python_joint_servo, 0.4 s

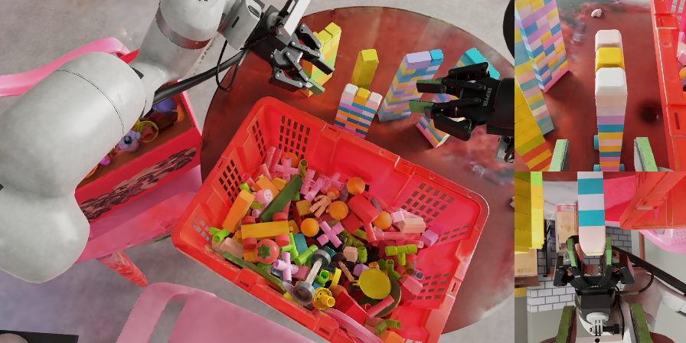R joints 10 -11 -10 -147 84 124 52, 491 -301 277, 33 84 -43, -93 37 0, 39. L joints -53 60 37 -60 -95 99 111, 570 -142 207, -31 -81 -49, -93 36 0, 47. Camera 102 -74 878, 37 6 -93, 6 -100 -4
right.servo_j([0.168, -0.189, -0.171, -2.560, 1.474, 2.167, 0.913])
right.gripper.move(0.039)
left.servo_j([-0.925, 1.043, 0.637, -1.053, -1.659, 1.725, 1.941])
left.gripper.move(0.047)

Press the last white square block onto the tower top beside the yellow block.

right.gripper.move(0.038)
left.servo_j([-0.915, 1.030, 0.638, -1.066, -1.647, 1.687, 1.944])
